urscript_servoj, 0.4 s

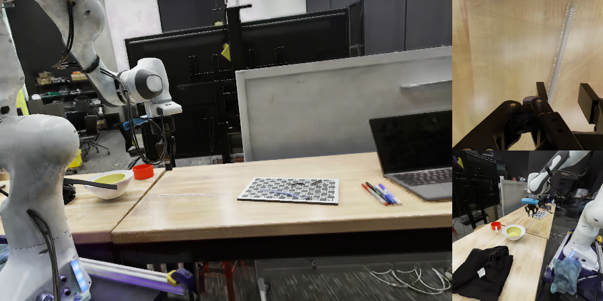R joints 7 -7 -12 -145 -6 137 73, 444 -49 114, -3 -5 -100, 96 29 -4, 37. Camera -376 -596 375, 90 37 -23, 36 -93 -11
servoj([0.1224, -0.1168, -0.2102, -2.5271, -0.1003, 2.3991, 1.2694])
rq_move(148)

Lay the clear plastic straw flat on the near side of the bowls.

servoj([0.0967, -0.1307, -0.2459, -2.5540, -0.0471, 2.4325, 1.2749])
rq_move(149)
